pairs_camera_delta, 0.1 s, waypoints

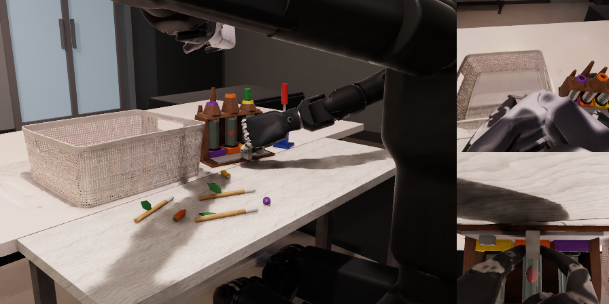R 51 0 1172, -43 40 81, -83 16 -53, 13, tips 7 98 169, 8 137 178, -12 101 122, -23 102 122, -37 101 124. L -63 -211 918, -53 33 78, 77 -18 61, 41, tips 29 103 164, 31 167 168, 30 111 106, 50 114 101, 65 118 97. Camera 357, 0 -96 -28

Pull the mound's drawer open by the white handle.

R: position x=+7 y=+3 z=-9 rotation rx=-0.4 ry=+0.3 rz=+0.3 grip=-13 thumb thumb_x=+0 thumb_y=+0 thumb_z=+0 index index_x=+0 index_y=+0 index_z=+0 | L: position x=+0 y=+0 z=+0 rotation rx=+0.1 ry=-0.3 rz=-0.1 grip=+4 thumb thumb_x=+0 thumb_y=+1 thumb_z=+0 index index_x=+0 index_y=-1 index_z=+0
